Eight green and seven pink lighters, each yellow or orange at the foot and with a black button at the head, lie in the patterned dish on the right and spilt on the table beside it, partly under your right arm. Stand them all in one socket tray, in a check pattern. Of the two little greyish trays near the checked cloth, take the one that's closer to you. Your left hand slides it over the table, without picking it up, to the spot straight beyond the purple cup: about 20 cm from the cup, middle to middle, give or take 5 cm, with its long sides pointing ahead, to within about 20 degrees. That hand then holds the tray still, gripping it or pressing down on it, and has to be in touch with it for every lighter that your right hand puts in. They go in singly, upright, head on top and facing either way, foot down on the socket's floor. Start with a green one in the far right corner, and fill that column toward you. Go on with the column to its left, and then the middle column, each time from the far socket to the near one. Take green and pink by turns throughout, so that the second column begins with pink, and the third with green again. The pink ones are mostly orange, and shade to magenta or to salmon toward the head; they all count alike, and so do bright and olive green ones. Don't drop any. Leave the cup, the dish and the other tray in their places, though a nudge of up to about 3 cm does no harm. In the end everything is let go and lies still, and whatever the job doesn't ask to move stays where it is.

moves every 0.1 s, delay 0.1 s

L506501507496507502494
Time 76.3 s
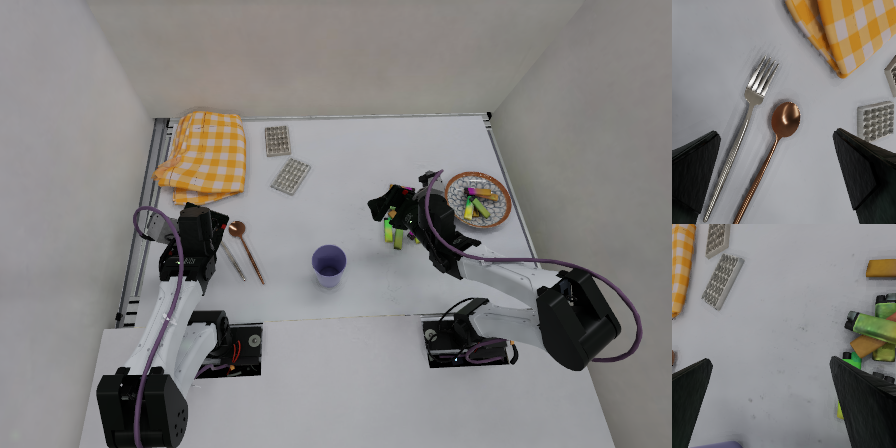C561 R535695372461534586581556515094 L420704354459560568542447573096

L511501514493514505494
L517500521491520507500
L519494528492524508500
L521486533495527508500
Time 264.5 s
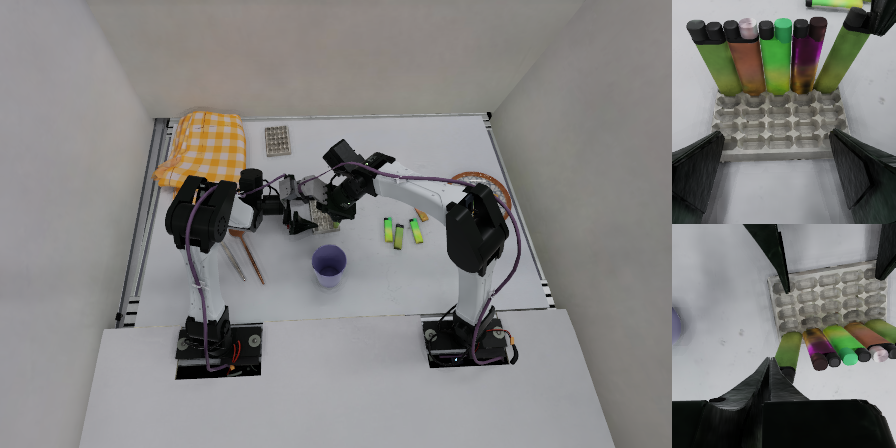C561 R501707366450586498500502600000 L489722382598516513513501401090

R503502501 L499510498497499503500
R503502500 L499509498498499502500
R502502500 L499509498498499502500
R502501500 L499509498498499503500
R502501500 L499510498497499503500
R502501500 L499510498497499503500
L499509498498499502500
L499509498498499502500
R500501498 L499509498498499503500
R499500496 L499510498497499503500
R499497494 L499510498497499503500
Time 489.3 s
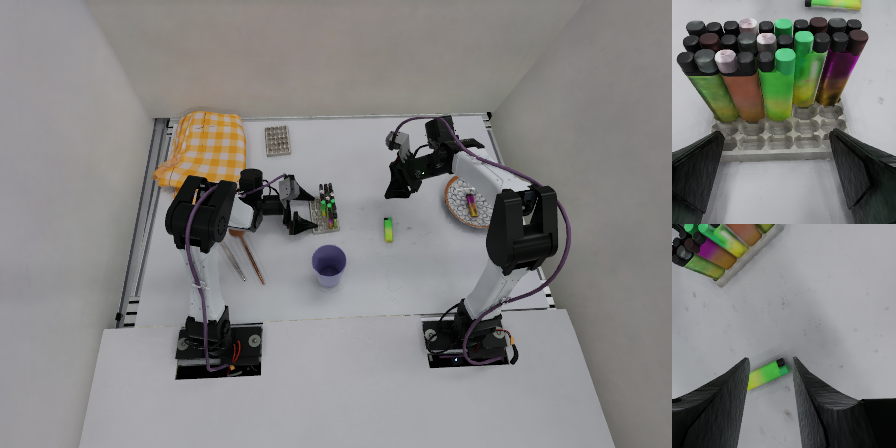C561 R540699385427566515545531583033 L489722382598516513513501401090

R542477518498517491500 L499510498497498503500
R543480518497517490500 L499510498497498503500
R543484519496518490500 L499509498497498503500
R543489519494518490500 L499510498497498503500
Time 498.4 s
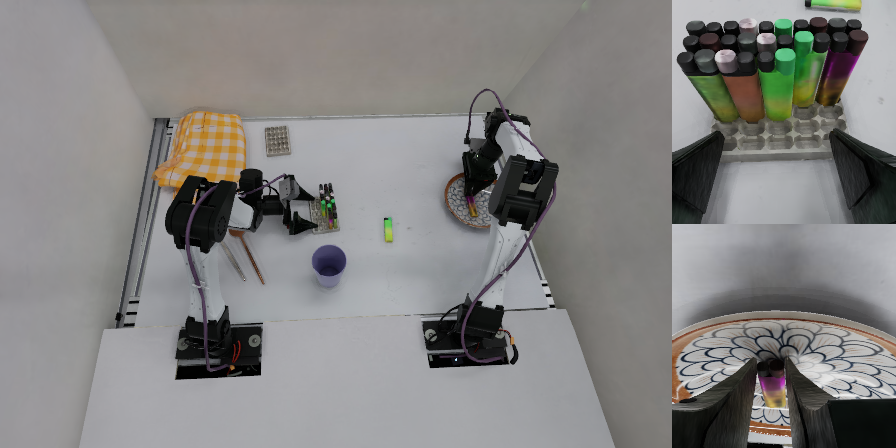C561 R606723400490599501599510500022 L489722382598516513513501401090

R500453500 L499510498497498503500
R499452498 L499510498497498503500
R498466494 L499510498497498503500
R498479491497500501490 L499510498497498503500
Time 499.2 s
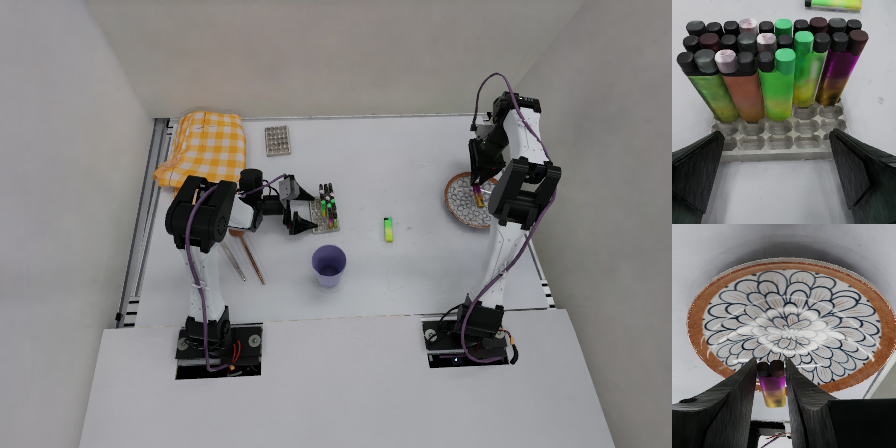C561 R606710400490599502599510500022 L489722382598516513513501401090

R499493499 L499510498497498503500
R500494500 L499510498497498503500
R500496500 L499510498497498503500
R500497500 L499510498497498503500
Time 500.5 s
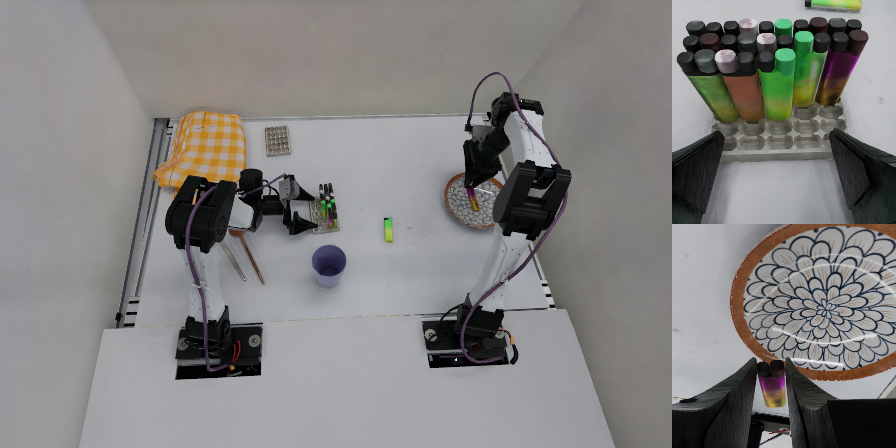C561 R596701394480598509598519510022 L489722382598516513513501401090

R448462502525483513490 L499510498497498503500
R447467502523483514490 L499510498497498503500
R447471501522483514490 L499510498497498503500
R447471501522483514490 L499510498497498503500
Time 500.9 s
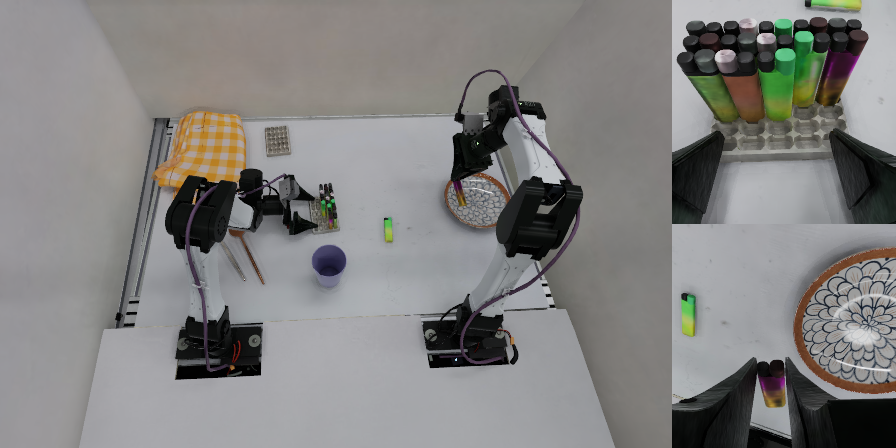C561 R582690392466591525592527528022 L489722382598516513513501401090

R457476502519486511490 L499510498497498503500
R457478502518486511490 L499510498497498503500
R455481501519485512490 L499510498497498503500
R460485500516487510490 L499510498497498503500
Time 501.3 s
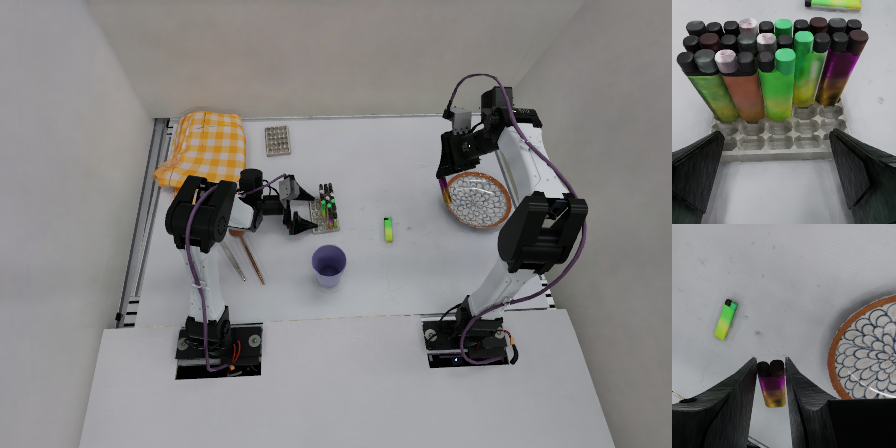C561 R570685390453583532584531544022 L489722382598516513513501401090

R455483499517486511490 L499510498497498503500
R453481500519485512490 L499509498497498503500
R459484500517487511490 L499510498497498503500
R456483499517485512490 L499510498497498503500
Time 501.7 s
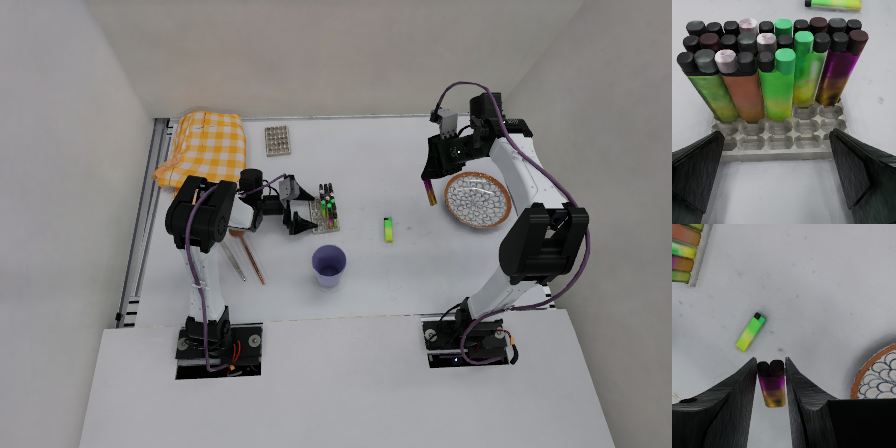C561 R559683387442574533575533557022 L489722382598516513513501401090

R454481500519484512490 L499510498497498503500
R460484500517486511490 L499510498497498503500
R456483497517484512490 L499510498497498503500
R454480497518484513490 L499510498497498503500
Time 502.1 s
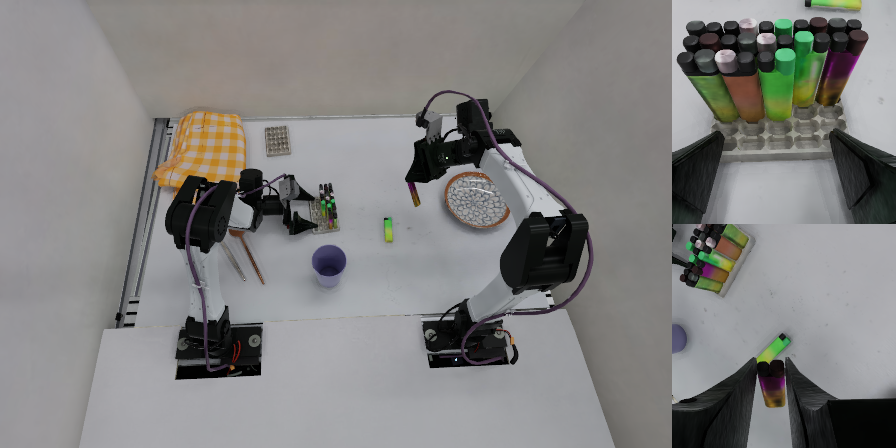C561 R548681385432565532565534569022 L489722382598516513513501401090

R460482498516486511490 L499510498497498503500
R456482495517484512490 L499510498497498503500
R454480495518483513490 L499510498497498503500
R462483496516486512490 L499510498497498503500
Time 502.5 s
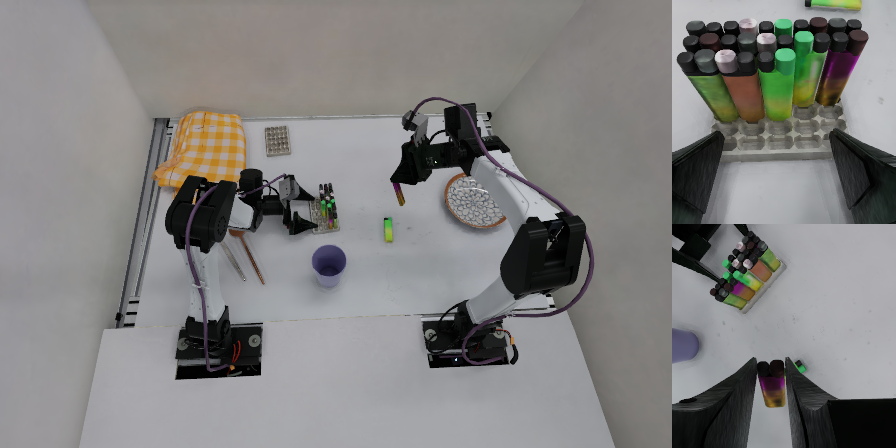C561 R538680384422556529552531579022 L489722382598516513513501401090

R457482494516484513490 L499510498497498503500
R455481494517483514490 L499510498497498503500
R461482494515486512490 L499510498497498503500
R457483492515484513490 L499510498497498503500
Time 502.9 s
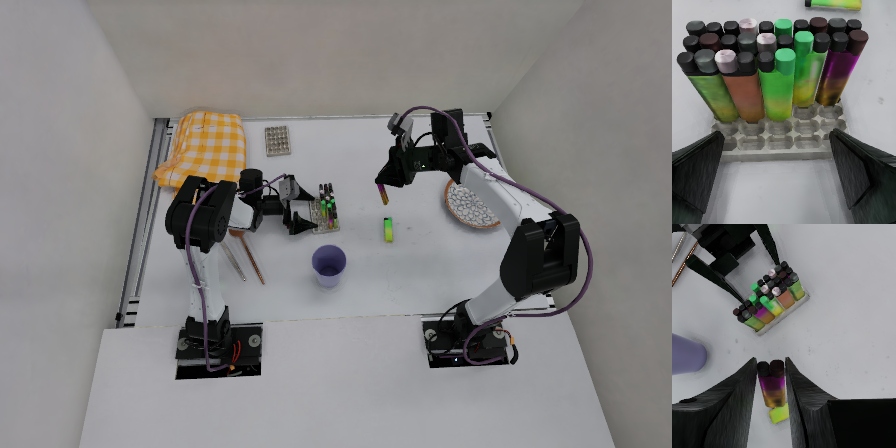C561 R527678382414546523538527589022 L489722382598516513513501401090

R456485491515483514490 L499510498497498503500
R463487493513485512490 L499510498497498503500
R458491491512483512490 L499510498497498503500
R456494492512482513490 L499510498497498503500
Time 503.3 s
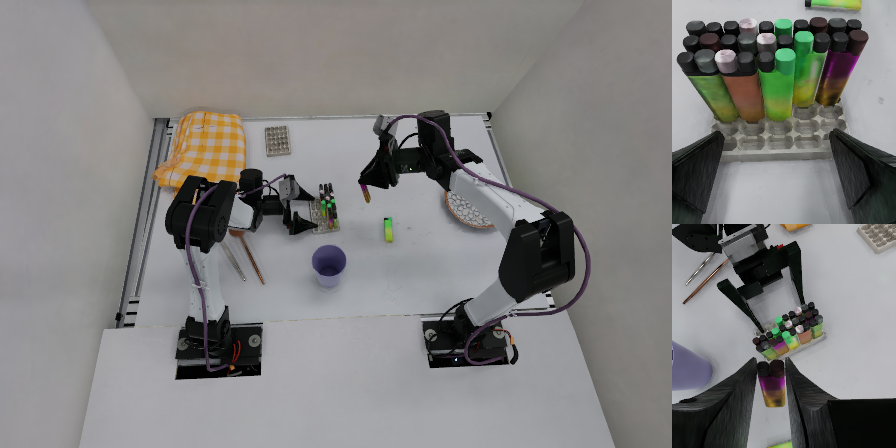C561 R517674379407535515522519596022 L489722382598516513513501401090

R462498493510485511490 L499510498497498503500
R459498490510484511490 L499510498497498503500
R458496489511483512490 L499510498497498503500
R464496491510485511490 L499510498497498503500
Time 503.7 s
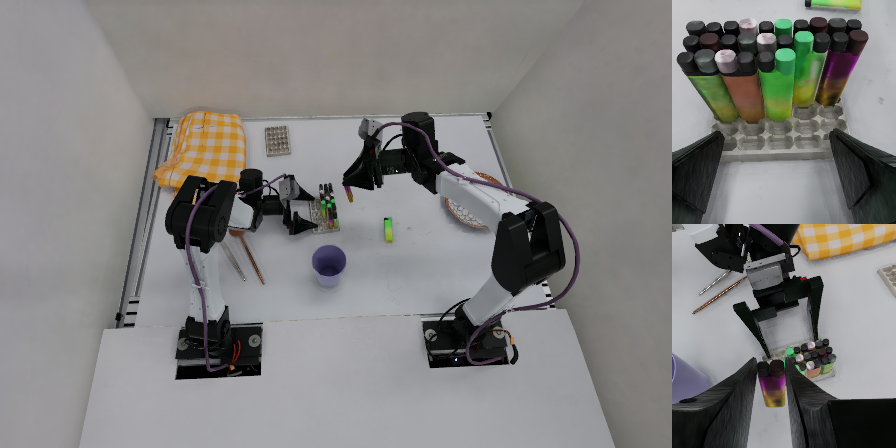C561 R506674377403526504507512599022 L489722382598516513513501401090

R460496489511483511490 L499510498497498503500
R458493489512482512490 L499510498497498503500
R465491491511485511490 L499509498497498503500
R471497494510489508490 L499510498497498503500
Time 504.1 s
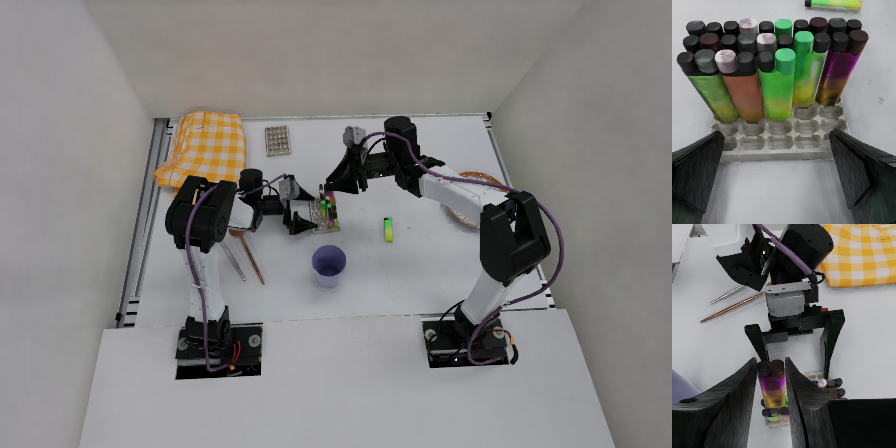C561 R496676374402518491492506600022 L489722382598516513513501401090

R480504497508494505490 L499510498497498503500
R485513500507497502490 L499510498497498503500
R486523499506497500490 L499510498497498503500
R489531500505498498490 L499510498497498503500
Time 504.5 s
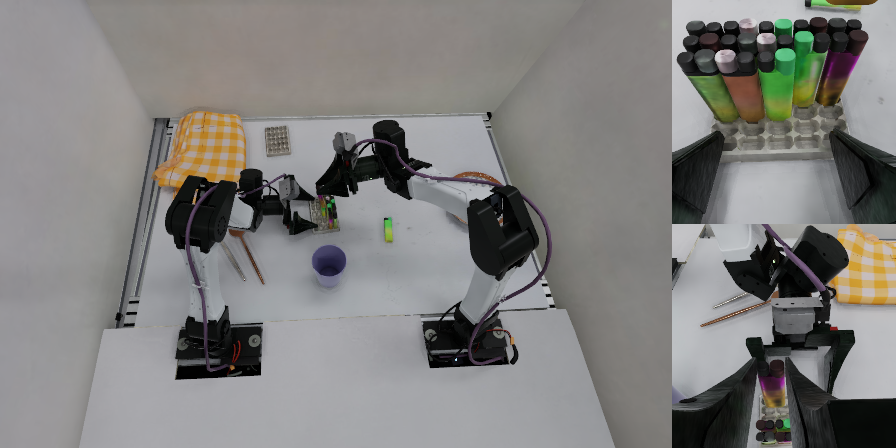C561 R491679373402516486486502599021 L489722382598516513513501401090

R491536500504499497490 L499510498497498503500
R494537500504500498490 L499510498497498503500
R497537499503500499490 L499510498497498503500
R497528499503500500490 L499510498497498503500
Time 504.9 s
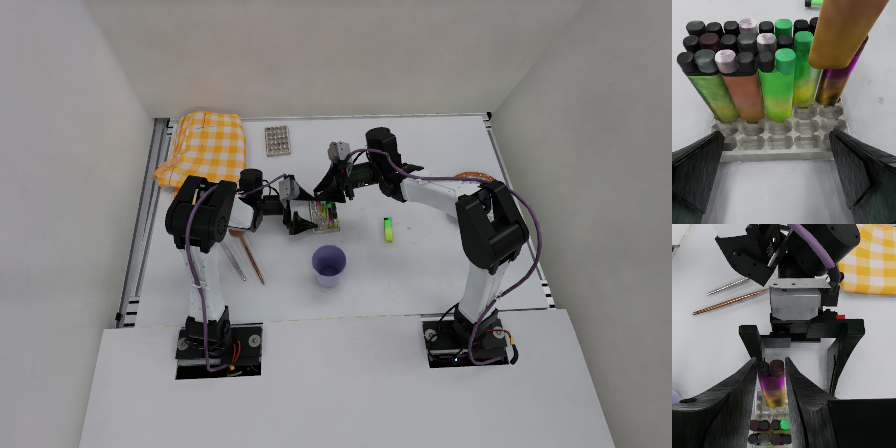C561 R490688373403519484484501599021 L489722382598516513513501401090

R498522501504500501490 L499510498497498503500
R499517502505500502490 L499510498497498503500
R501517501504501502490 L499510498497498503500
R501517501503501501490 L499510498497498503500
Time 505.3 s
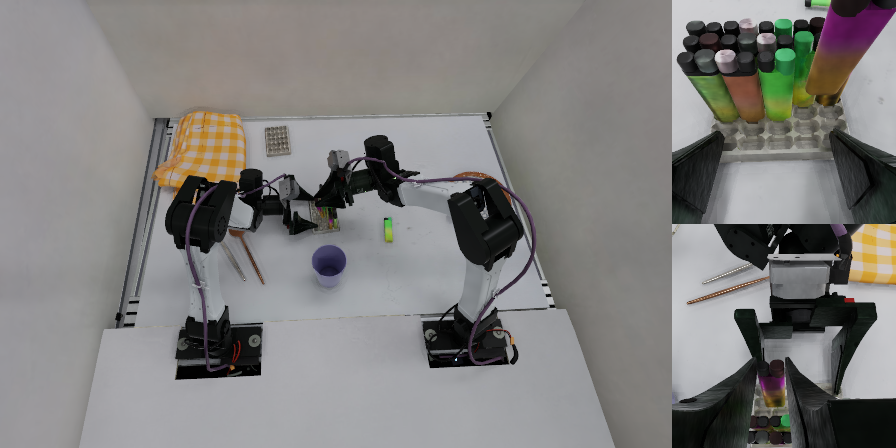C561 R490693373403520484484501599021 L489722382598516513513501401090

R502516502 L499510498497498503500
R502514503503501501490 L499510498497498503500
R503514503503501501490 L499510498497498503500
R503513502 L499510498497498503500
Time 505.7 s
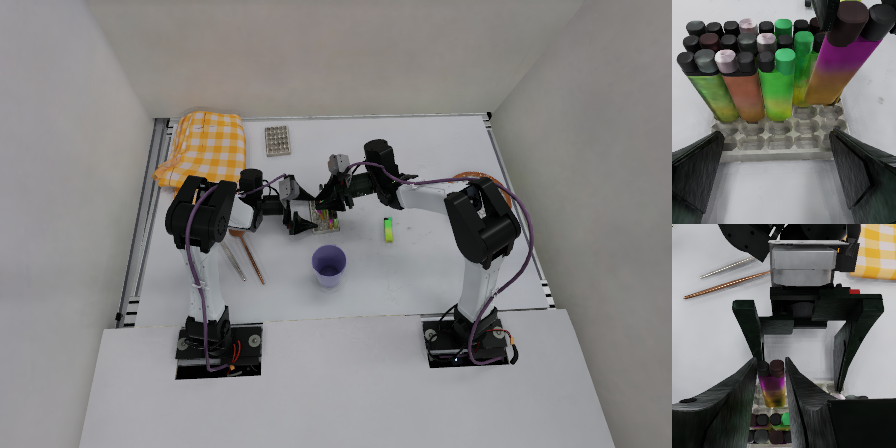C561 R490696373403520484484500599021 L489722382598516513513501401090

R503512502 L499510498497498503500
R502512502 L499509498497498503500
R501510501 L499510499497498503500
R501510500 L499510498497498503500
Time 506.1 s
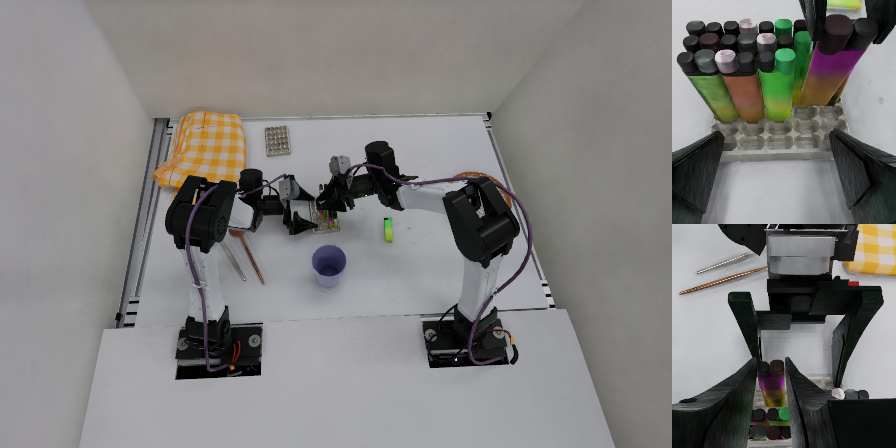C561 R490698374403520485485499599021 L489722382598516513513501401090

R501508500 L499510498497498503500
R501507499 L499510498497498503500
R501507499 L499510498497498503500
R501507499 L499510498497498503500
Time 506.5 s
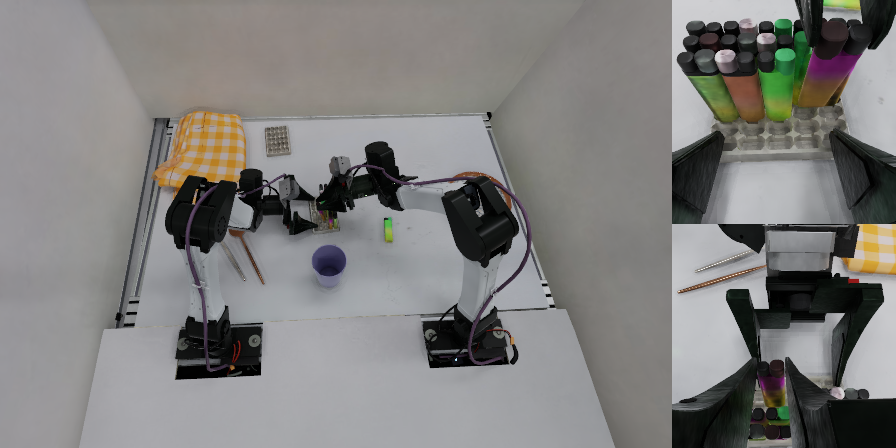C561 R491699374403520485485499599021 L489722382598516513513501401090

R501506500 L499510498497498503500
R500503500 L499510498497498503500
L499510498497498503500
L499510498497498503500
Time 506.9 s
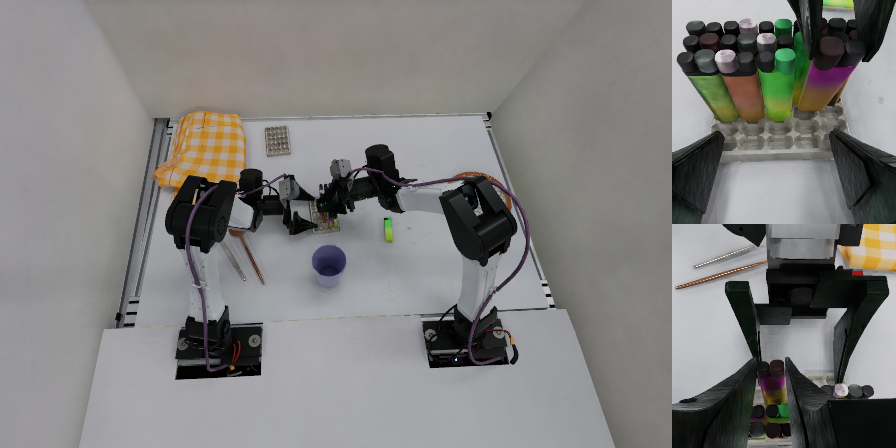C561 R491701374403520485485498599021 L489722382598516513513501401090

L499510498497498503500
L499510498497498503500
L499510498497498503500
L499510498497498503500
R501502500 L499510498497498503500
R503504500 L499510498497498503500
R503506501 L499510498497498503500
R503507501 L499510498497498503500
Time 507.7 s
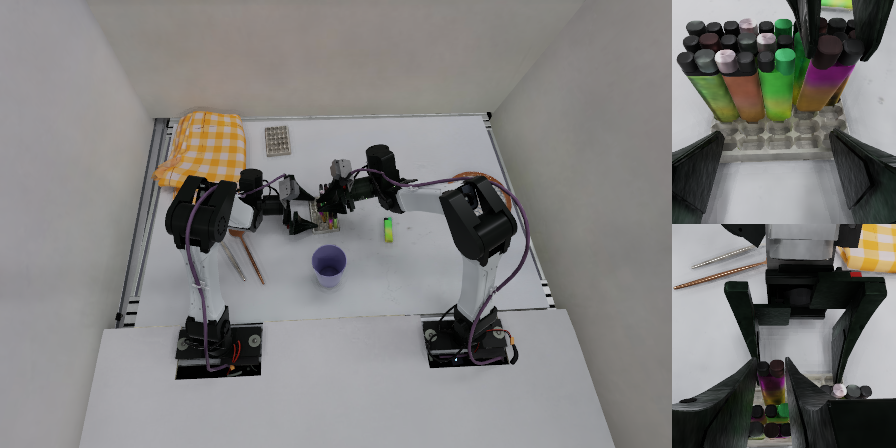C561 R491701374403519486485498599021 L489722382598516513513501401090

R502507500 L499510498497498503500
R501507499 L499510498497498503500
R500506499 L499510498497498503500
R499506499 L499510498497498503500
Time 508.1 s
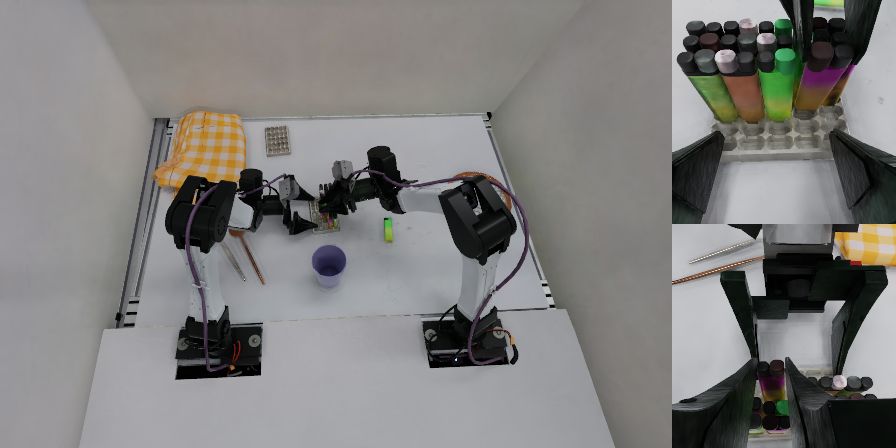C561 R492703374403520486486498599021 L489722382598516513513501401090

R498505499 L499510498497498503500
R498505499 L499510498497498503500
R498505500 L499509499497498503500
R499505500 L499510498497498503500
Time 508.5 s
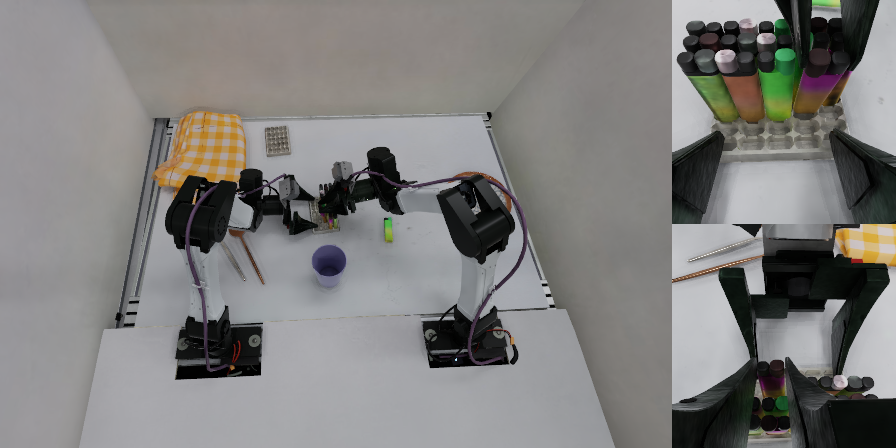C561 R492703375403519486485497599021 L489722382598516513513501401090

R499505499 L499510498497498503500
R499505499 L499510498497498503500
R499505499 L499510498497498503500
R499505499 L499510498497498503500
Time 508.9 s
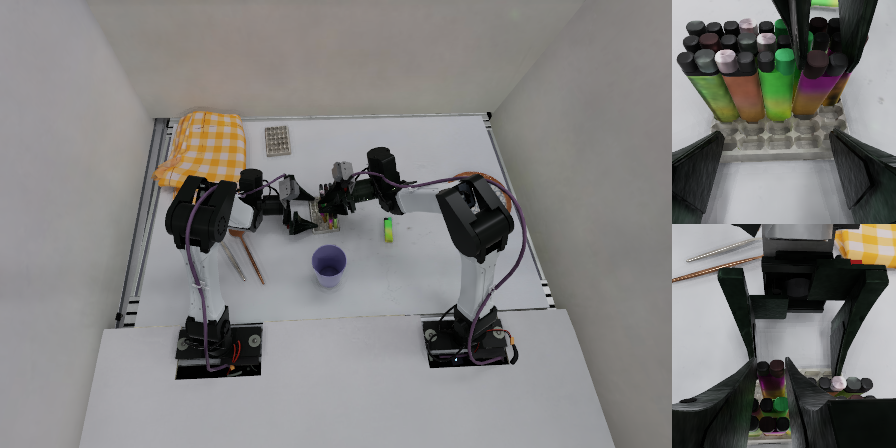C561 R492703375403519486485497599021 L489722382598516513513501401090

R500505499 L499510498497498503500
R500505499 L499510498497498503500
R500504499 L499510498497498503500
R500504499 L499510498497498503500
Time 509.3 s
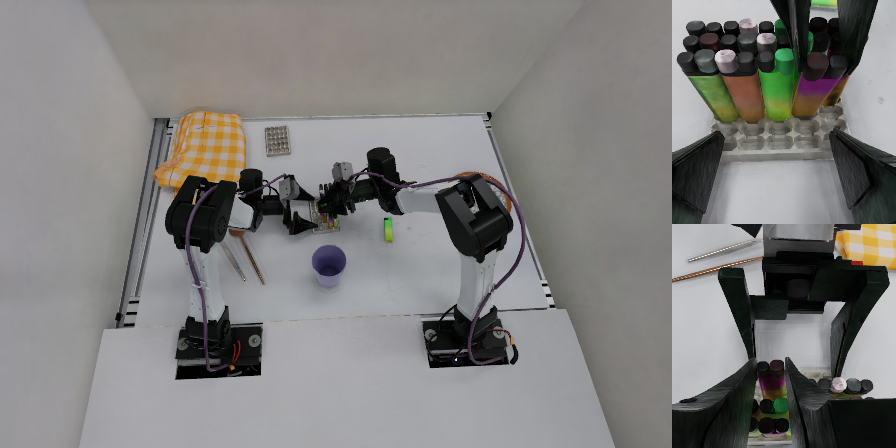C561 R491704375403518486485496599021 L489722382598516513513501401090

R500504499 L499510498497498503500
R500504499 L499510498497498503500
R500504499 L499510498497498503500
L499510498497498503500
L499510498497498503500
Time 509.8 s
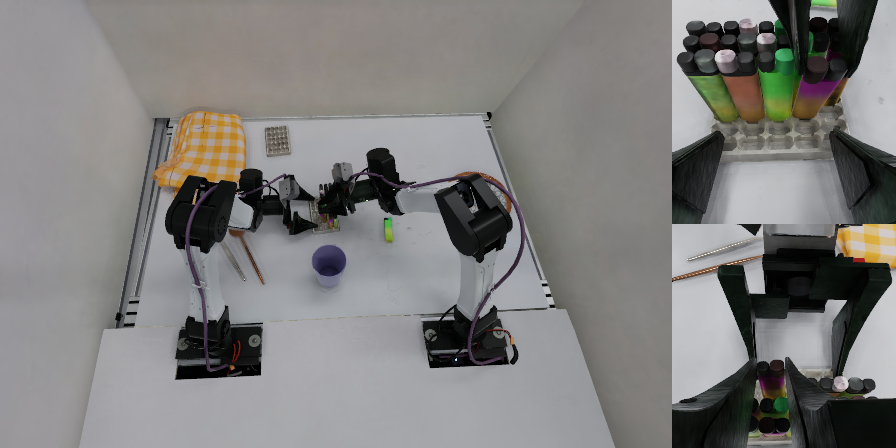C561 R491704375403519485484497599021 L489722382598516513513501401090

R498497500500501497490 L499510498497498503500
R496492500501502496490 L499510498497498503500
R495483498501502496490 L499510498497498503500
R494474497501502497490 L499510498497498503500
R492461496 L499510498497498503500
R491448495 L499510498497498503500
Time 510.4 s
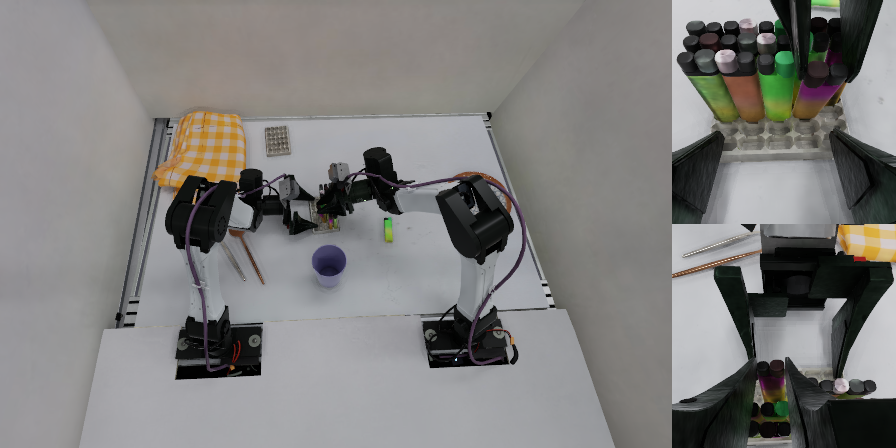C561 R490704375404523488487497599021 L489722382598516513513501401090

R492448494 L499510499497498503500
R493451495502498504490 L499510499497498503500
R495466500505499505490 L499510499497498503500
R497479504506499505490 L499510499497498503500
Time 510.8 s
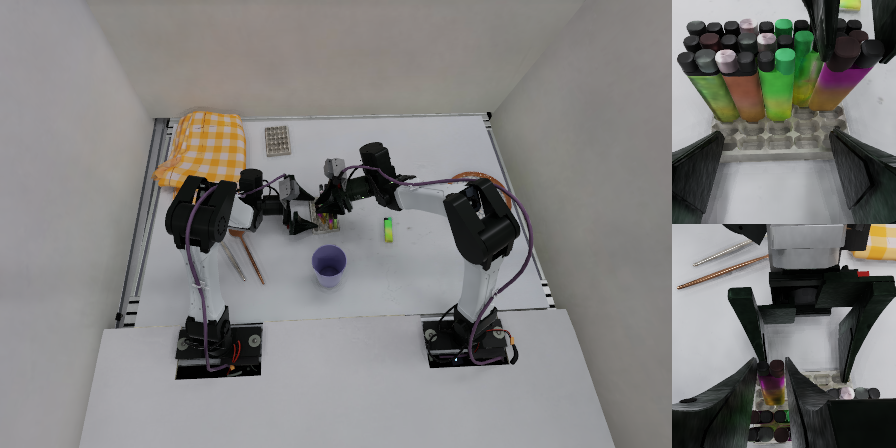C561 R490700372405527487487503599021 L489722382598516513513501401090

R497479505507499506490 L499510499497498503500
R498483505507499506490 L499510499497498503500
R499487505507499506490 L499510499497498503500
R500491505507499506490 L499510499497498503500
R500491506507499505490 L499510499497498503500
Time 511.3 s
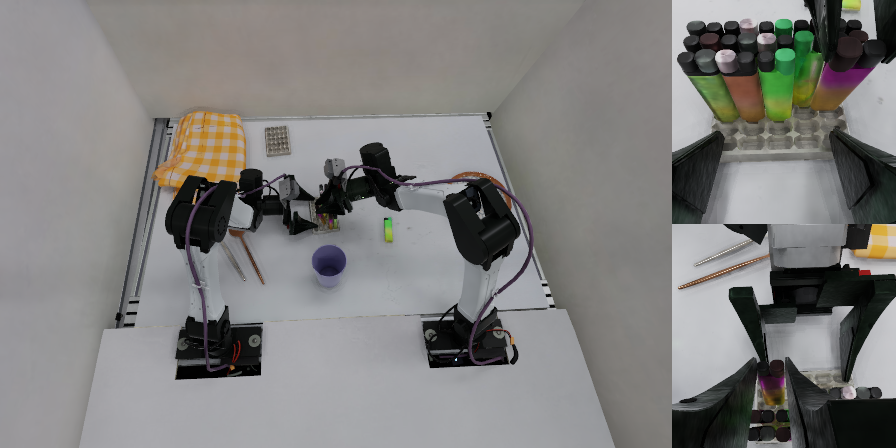C561 R490700372404527487487503599021 L489722382598516513513501401090

R500491507507499505490 L499510499497498503500
R500492508507499505490 L499510499497498503500
R501493508507499506490 L499510499497498503500
R501492508507499506490 L499510499497498503500
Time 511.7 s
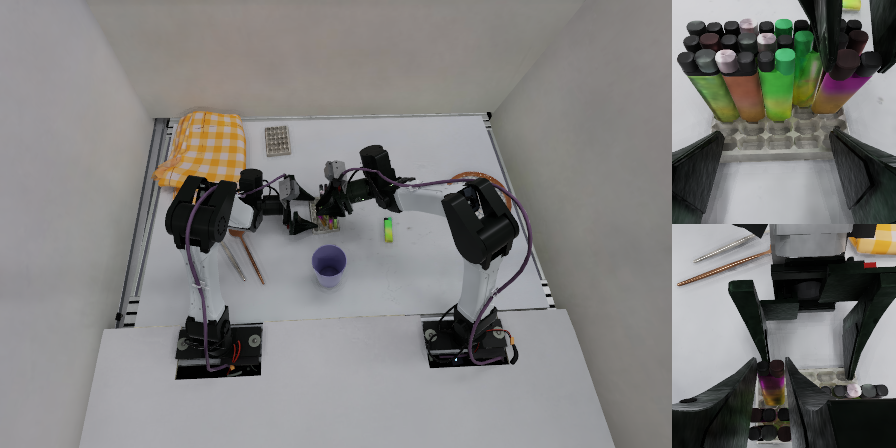C561 R490702372405527487487503599021 L489722382598516513513501401090

R501491507507499506490 L499510499497498503500
R501489508507498506490 L499510499497498503500
R500488507507498505490 L499510499497498503500
R499487506506498505490 L499510499497498503500
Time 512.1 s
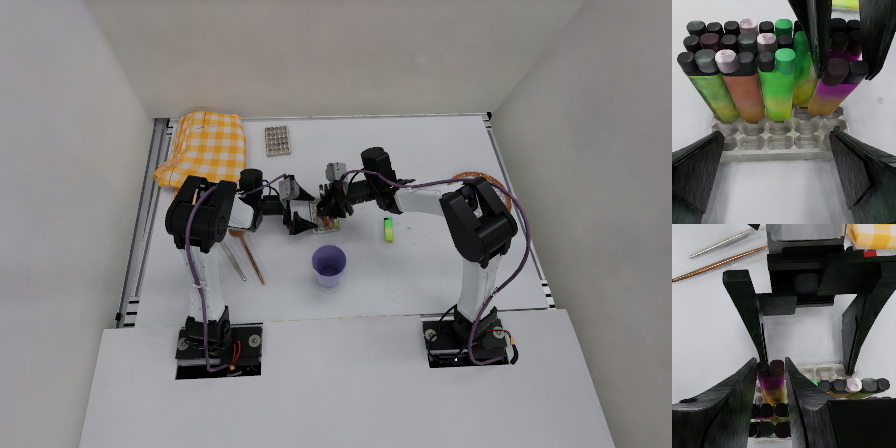C561 R491704372404526488488503599021 L489722382598516513513501401090

R499487505506498505490 L499510499497498503500
R499487505506498505490 L499510499497498503500
R499487505506498505490 L499510499497498503500
R499487505506498505490 L499510499497498503500
R499488505506498505490 L499510499497498503500
R499489503505498504490 L499510499497498503500
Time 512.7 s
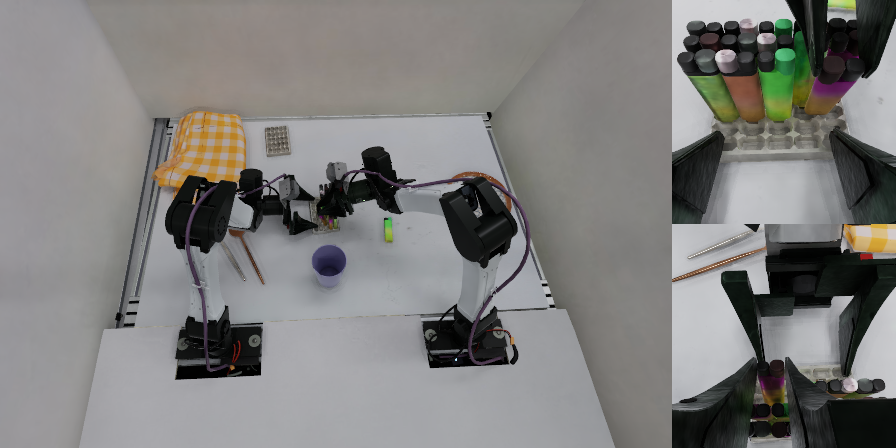C561 R491703373404525488488501599021 L489722382598516513513501401090

R498491502503498503490 L499510499497498503500
R499494500 L499510499497498503500
R499495501 L499510499497498503500
R499496501 L499510499497498503500
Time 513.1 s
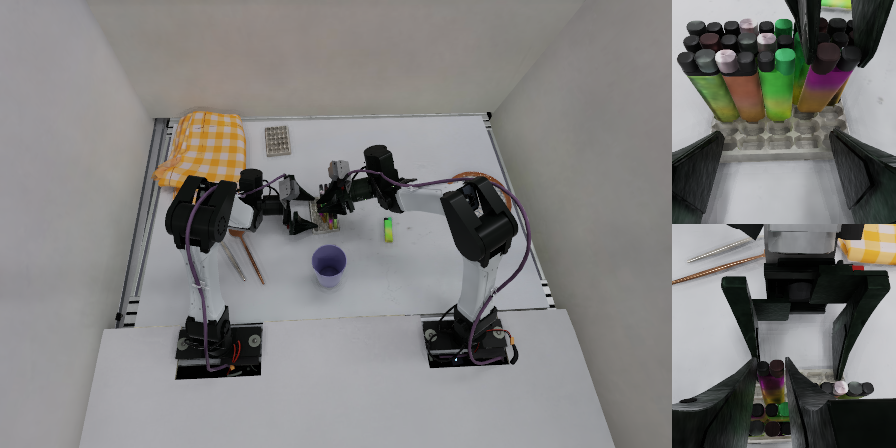C561 R491702374404523487486498599021 L489722382598516513513501401090

R499497502 L499510499497498503500
R499497502 L499510499497498503500
R499497502 L499510499497498503500
R499497502 L499510499497498503500
R500498501 L499510499497498503500
L499510499497498503500
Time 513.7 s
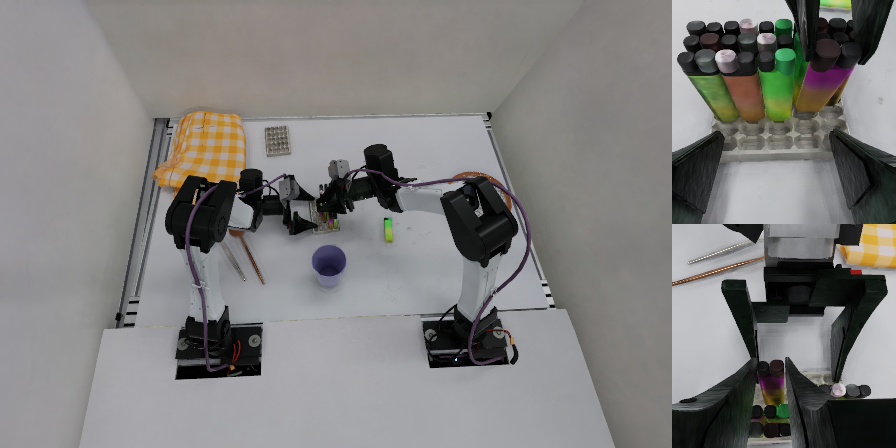C561 R491701374403522487486497599021 L489722382598516513513501401090

L499510499497498503500
L499510499497498503500
R501502500 L499510499497498503500
R502503500 L499510499497498503500
R503504500 L499510499497498503500
R504506499 L499510499497498503500
R504507499 L499510499497498503500
R504508498 L499510499497498503500
R503510497 L499510499497498503500
R503512496 L499510499497498503500
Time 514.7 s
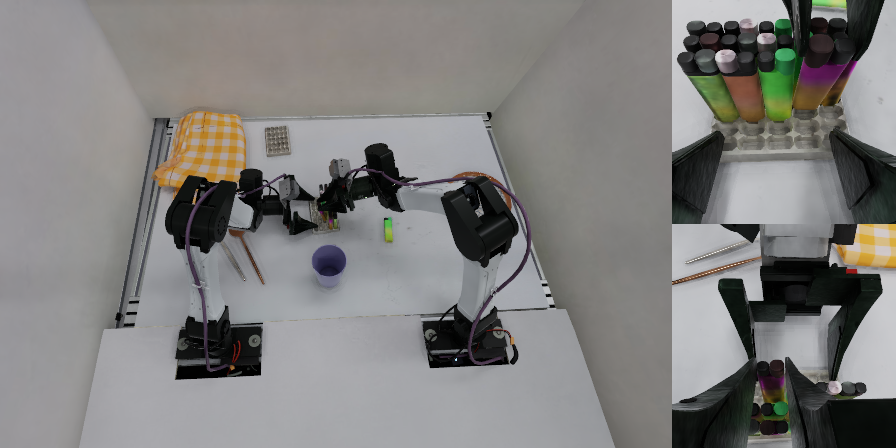C561 R491701375403522488487497599021 L489722382598516513513501401090

R502513496 L499510499497498503500
R502514496 L499510499497498503500
R501515495 L499510499497498503500
R500516496 L499510499497498503500
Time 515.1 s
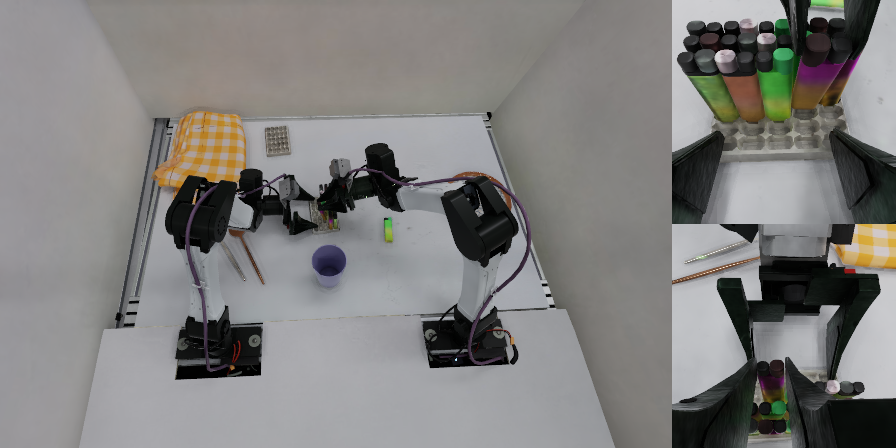C561 R491701375403522488486496599021 L489722382598516513513501401090

R500516495 L499510499497498503500
R501516496 L499510499497498503500
R501514496 L499510499497498503500
R501513496 L499510499497498503500
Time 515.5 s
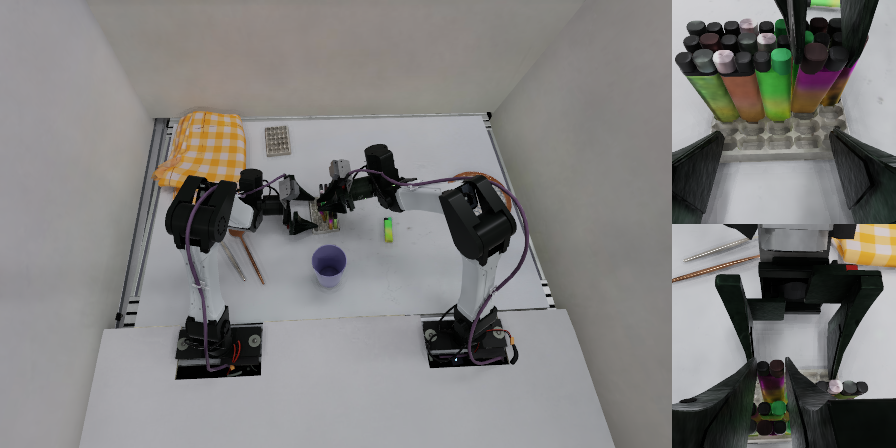C561 R491702375403522487486496599021 L489722382598516513513501401090

R501513496 L499510499497498503500
R501513496 L499510499497498503500
R502513496 L499510499497498503500
R501511497 L499510499497498503500
R501507498 L499510499497498503500
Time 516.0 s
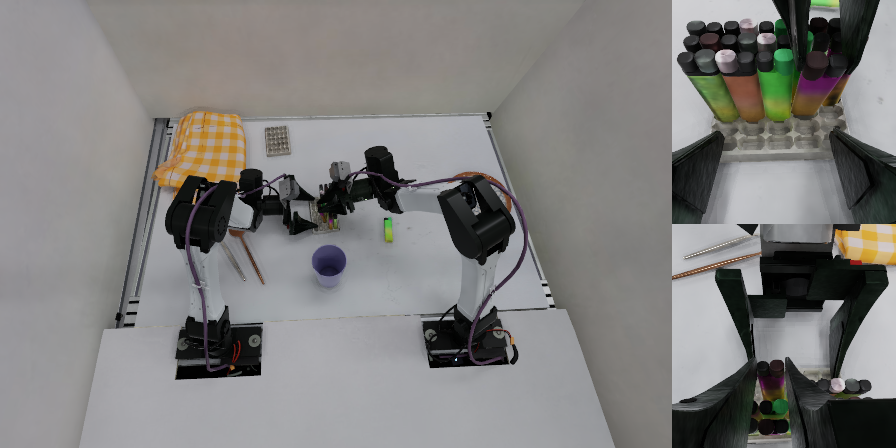C561 R491703375403522487486496599021 L489722382598516513513501401090

R501505498 L499510499497498503500
R501505498 L499510499497498503500
R501504498 L499510499497498503500
R501504498 L499510499497498503500
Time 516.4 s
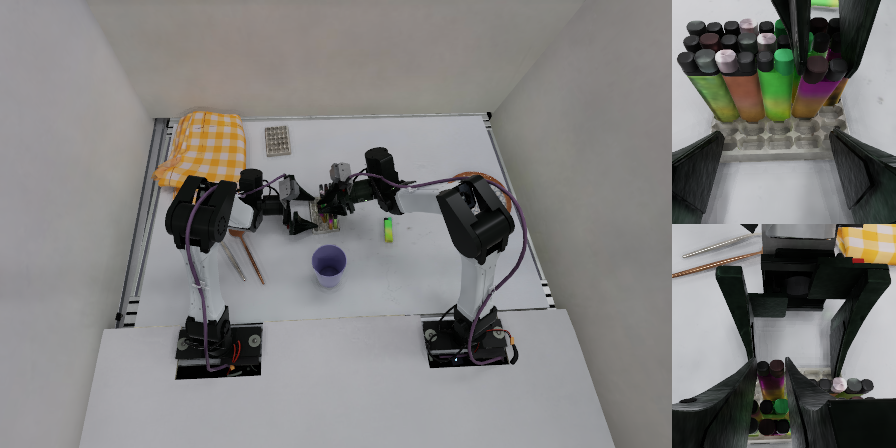C561 R491704375403521487486495599021 L489722382598516513513501401090

R501504498 L499510499497498503500
R501504498 L499510499497498503500
R501504499 L499510499497498503500
R501504499 L499510499497498503500
R501503499 L499510499497498503500
R501503499 L499510499497498503500
R501502499 L499510499497498503500
R501502499 L499510499497498503500
R500502499 L499510499497498503500
R500502499 L499510499497498503500
L499510499497498503500
L499510499497498503500
R498497500499500498490 L499510499497498503500
R496492500500500496490 L499510499497498503500
R495483499500500496490 L499510499497498503500
R494474497500500497490 L499510499497498503500
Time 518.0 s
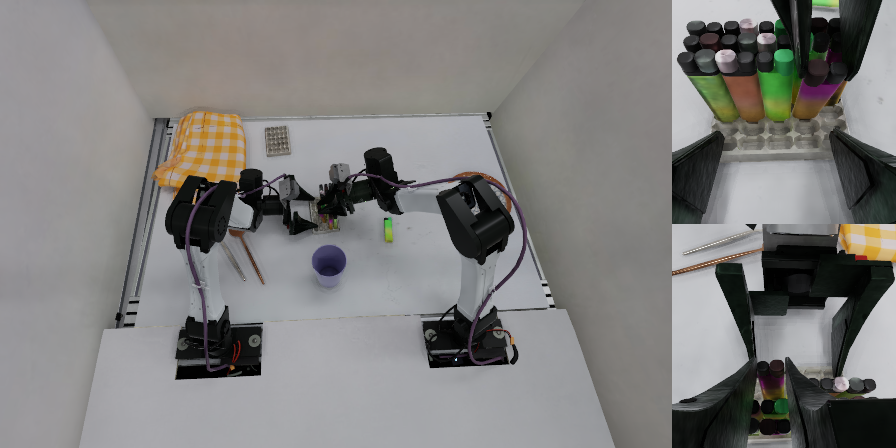C561 R491705374404523487486496599021 L489722382598516513513501401090

R493461496 L499510499497498503500
R491448495 L499510499497498503500
R490434494501498502490 L499510499497498503500
R488421493502497505490 L498510500497498503500
